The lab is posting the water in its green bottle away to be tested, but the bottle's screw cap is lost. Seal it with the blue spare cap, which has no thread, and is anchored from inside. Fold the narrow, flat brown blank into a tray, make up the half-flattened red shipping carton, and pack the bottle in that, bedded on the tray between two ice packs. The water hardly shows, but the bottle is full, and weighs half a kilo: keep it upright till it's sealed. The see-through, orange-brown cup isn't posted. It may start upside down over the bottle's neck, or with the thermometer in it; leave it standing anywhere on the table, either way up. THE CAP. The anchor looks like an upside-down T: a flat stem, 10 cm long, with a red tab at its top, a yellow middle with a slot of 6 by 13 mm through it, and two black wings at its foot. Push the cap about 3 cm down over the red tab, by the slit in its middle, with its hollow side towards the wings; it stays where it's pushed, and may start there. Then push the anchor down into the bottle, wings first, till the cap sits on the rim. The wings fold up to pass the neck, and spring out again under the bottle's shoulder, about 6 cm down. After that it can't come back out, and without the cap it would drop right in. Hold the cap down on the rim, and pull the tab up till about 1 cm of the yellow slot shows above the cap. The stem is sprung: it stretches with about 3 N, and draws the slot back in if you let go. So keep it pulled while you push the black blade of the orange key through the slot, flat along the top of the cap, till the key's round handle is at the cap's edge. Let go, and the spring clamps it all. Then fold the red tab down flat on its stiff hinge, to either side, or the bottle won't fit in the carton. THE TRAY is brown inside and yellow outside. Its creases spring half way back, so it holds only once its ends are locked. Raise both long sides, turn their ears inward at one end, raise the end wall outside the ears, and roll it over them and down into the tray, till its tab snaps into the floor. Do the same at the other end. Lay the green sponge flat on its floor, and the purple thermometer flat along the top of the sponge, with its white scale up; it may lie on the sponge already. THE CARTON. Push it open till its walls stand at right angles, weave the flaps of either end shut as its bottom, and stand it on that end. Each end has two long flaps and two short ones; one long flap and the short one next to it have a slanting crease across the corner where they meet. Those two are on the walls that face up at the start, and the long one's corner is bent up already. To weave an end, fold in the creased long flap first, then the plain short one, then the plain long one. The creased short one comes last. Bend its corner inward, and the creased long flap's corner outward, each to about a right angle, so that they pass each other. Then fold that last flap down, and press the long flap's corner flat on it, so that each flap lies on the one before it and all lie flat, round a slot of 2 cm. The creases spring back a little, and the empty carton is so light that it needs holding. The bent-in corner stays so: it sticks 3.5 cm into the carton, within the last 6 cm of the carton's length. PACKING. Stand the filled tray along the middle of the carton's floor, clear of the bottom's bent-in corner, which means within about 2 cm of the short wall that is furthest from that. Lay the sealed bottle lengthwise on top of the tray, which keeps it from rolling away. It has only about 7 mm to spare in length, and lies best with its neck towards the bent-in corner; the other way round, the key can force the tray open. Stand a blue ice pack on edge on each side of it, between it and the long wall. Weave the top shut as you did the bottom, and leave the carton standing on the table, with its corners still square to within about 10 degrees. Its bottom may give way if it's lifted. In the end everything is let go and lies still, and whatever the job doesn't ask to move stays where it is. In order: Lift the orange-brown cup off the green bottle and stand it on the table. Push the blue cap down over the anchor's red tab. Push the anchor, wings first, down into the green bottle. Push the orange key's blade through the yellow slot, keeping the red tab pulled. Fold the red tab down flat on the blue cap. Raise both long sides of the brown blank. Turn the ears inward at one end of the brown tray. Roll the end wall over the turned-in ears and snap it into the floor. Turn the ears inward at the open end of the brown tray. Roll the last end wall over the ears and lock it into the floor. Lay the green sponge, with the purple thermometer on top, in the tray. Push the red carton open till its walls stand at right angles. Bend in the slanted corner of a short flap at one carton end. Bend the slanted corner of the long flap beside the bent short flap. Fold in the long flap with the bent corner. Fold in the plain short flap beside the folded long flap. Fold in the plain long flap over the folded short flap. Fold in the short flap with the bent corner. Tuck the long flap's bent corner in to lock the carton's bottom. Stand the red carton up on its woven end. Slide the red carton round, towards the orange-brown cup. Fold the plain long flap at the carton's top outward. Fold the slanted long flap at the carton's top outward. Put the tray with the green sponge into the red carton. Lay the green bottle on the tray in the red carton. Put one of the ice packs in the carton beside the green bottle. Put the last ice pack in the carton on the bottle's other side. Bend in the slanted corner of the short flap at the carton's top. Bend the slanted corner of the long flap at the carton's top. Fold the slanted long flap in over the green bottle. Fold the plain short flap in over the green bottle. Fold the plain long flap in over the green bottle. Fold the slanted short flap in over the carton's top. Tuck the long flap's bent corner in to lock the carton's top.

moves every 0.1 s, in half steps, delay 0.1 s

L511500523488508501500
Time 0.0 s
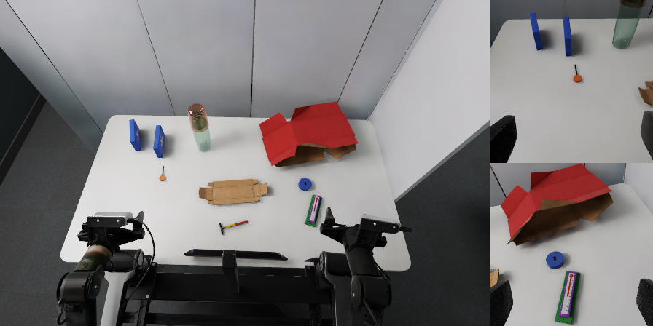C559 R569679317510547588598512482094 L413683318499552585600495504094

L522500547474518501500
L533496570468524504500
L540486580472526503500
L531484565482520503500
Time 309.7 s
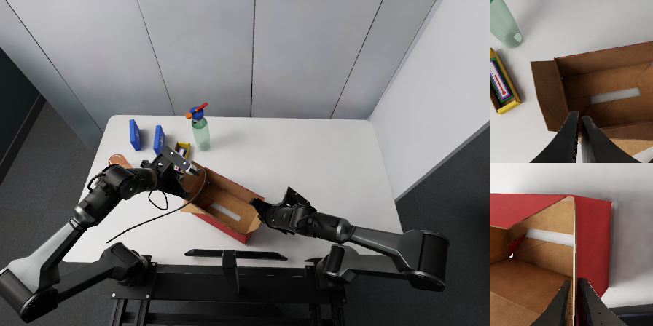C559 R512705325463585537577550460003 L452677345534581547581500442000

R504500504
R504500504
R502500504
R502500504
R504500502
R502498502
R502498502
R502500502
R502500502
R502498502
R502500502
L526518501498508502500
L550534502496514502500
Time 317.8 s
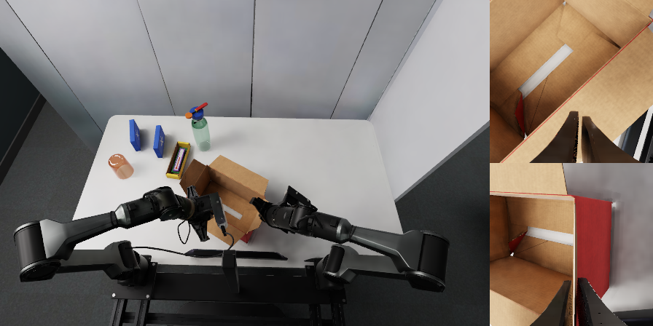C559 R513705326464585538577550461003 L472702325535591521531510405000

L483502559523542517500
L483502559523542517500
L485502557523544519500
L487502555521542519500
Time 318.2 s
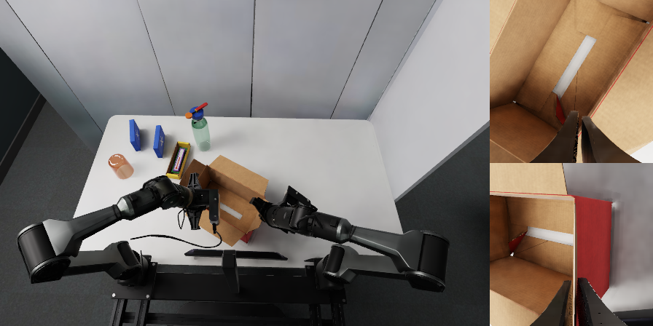C559 R513705326464585538577550461003 L469702335531591525506525403000

L489500557521542519500
L489506555517542519500
L489512555515542521500
L488542533501532522500
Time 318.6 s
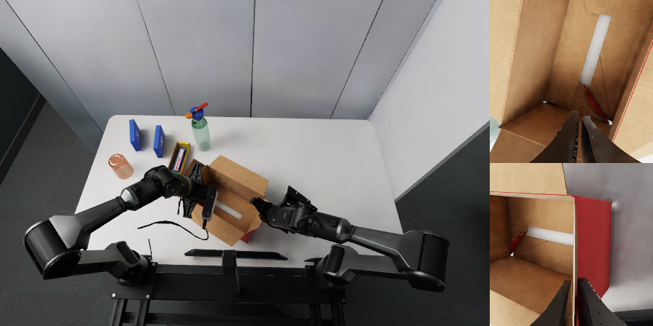C559 R513705326464585538577550461003 L467702344528592529480535408000

L489568513489520523500
L490588494479510523500
L491594486475504523500
L491568488481500515500
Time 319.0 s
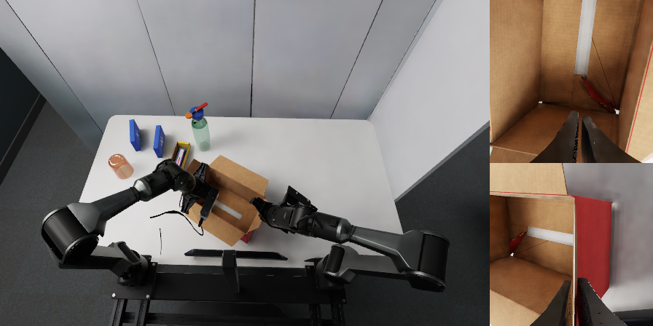C559 R513705326464585538577550461003 L465711346519596521466527410000

L485548475487502511500
L480534463490504506500
L474526451492504506500
L473516447496506502500
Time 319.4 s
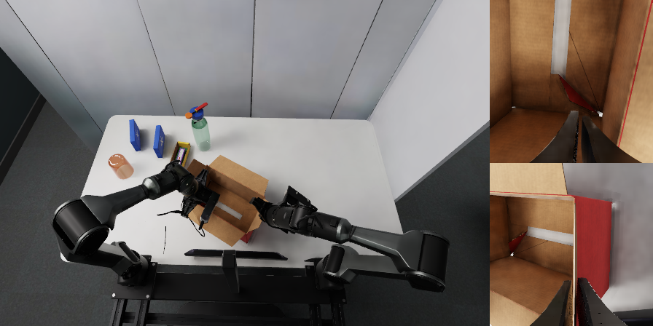C559 R513705326464585538577550461003 L462718343513598515464518408000

L473508447498506500500
L469512443496506502500
L474514455494506504500
L482514469494504504500
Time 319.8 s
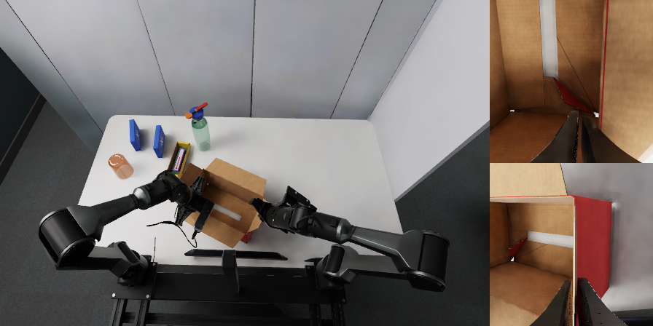C559 R512705326464585538578550462003 L459717337515598516462521410000

L502510504494498504500
L520506531496496502500
L526504539496494502500
L520470531506496492500
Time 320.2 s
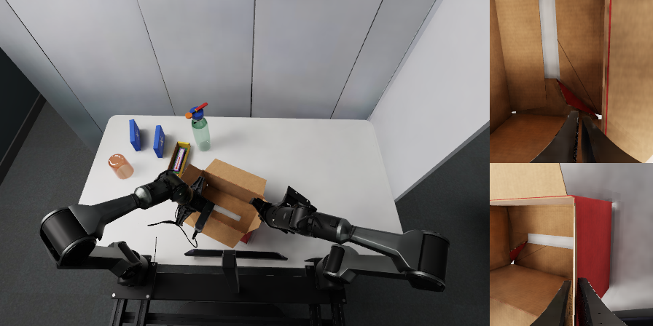C559 R512705326464585538577550461003 L461717339515598515462520410000

L511438517515496483500
L504416508521498477500
L504404506525498475500
L502436502515498483500
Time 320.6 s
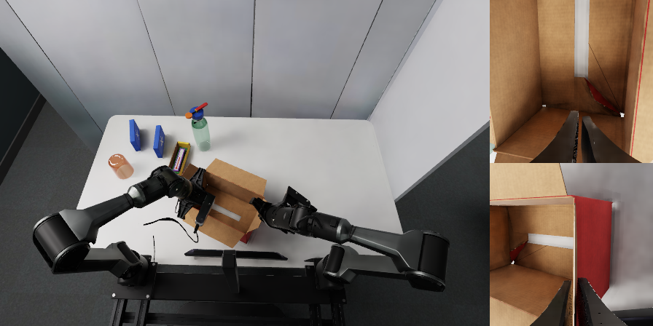C559 R512705326464585538577550461003 L463707343524594525465532412000

L500470500506498492500
L498496498
L496502496
L496502496
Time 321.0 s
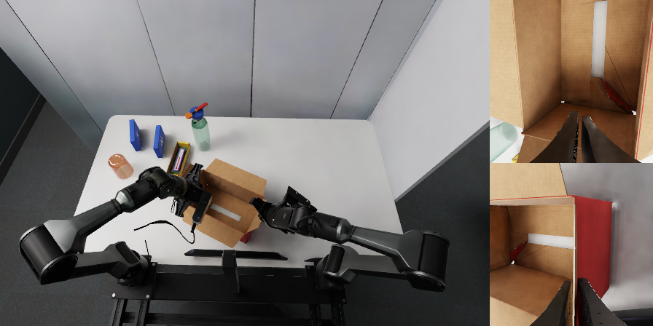C559 R512705326464585538577550461003 L464701343529591530467539414000

L498502496
L498504496
L498504496
L498504496
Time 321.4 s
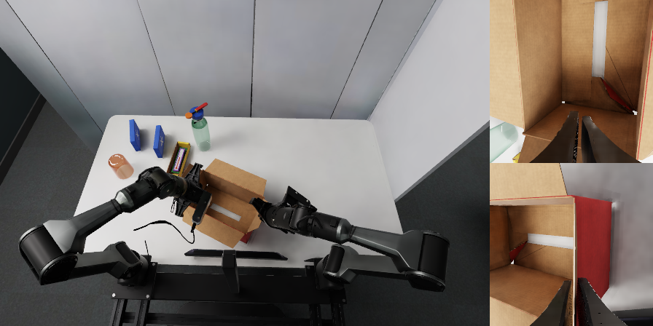C559 R512705326464585538577550461003 L464701343529591530467539414000

L498504496
L498504496
L498504496
L498502498
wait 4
R500500500500500500540 L491492516500486494540
R500500500500500500540 L482482533500470490540
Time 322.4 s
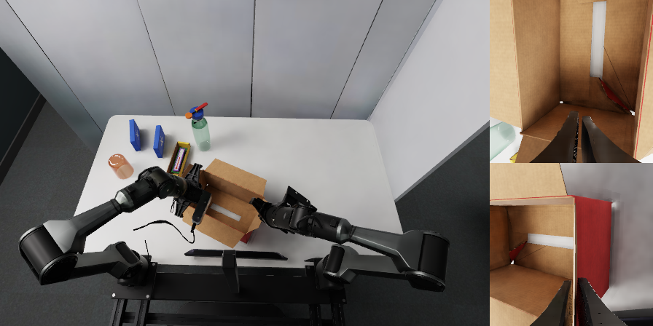C559 R513705326464585538577550461008 L463701343528591530469538413007

R500500500500500500540 L478472545501460484540
R496498500500500502527 L478464551501456482540
R508474490500498502513 L480466549503460482532
R519448479 L484468545503464484515
